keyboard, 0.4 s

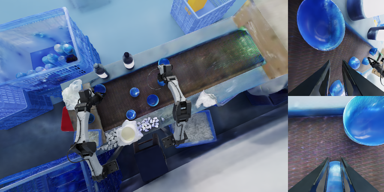R 150 986 345, -20 87 45, 92 2 38, 29. L -335 936 150, 33 82 46, 59 -56 58, 31. Camera 1026, 0 99 15, 100 0 0

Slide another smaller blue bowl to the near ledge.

R> d17 f3 s52 k5 l2 x1 L> a6 r15 s22 k1 e1 j2 z6
